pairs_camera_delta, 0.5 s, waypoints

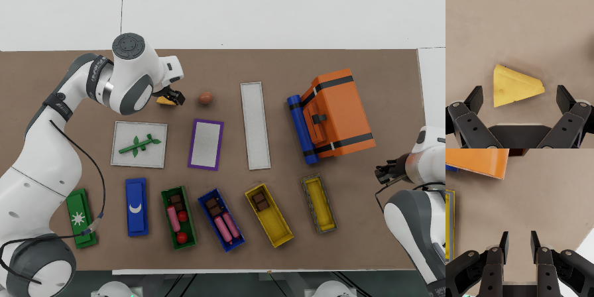R 471 53 700, 13 5 99, 87 -49 -9, 32. L -198 -180 862, 1 12 99, 90 43 -6, 87. Camera 870, -1 -12 -99

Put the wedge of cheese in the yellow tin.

R: position x=+0 y=+0 z=+0 grip=+1 | L: position x=+2 y=+3 z=+14 rotation rx=+0.1 ry=+0.2 rz=+0.9 grip=+1
